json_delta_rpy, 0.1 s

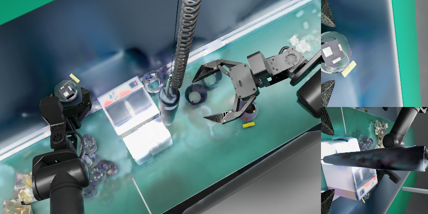R 296 -113 204, 20 88 -44, 97 -23 -1, 95. L 567 181 14, 83 -24 -51, -28 -96 0, 94. Camera 168 50 948, 20 -11 -97, -48 -88 0

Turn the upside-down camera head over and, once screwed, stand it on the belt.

{"right": {"position": {"x": -0.5, "y": -1.9, "z": -1.1}, "rotation": {"roll": -0.4, "pitch": 0.0, "yaw": -0.1}}, "left": {"position": {"x": -4.9, "y": 1.2, "z": 5.4}}}
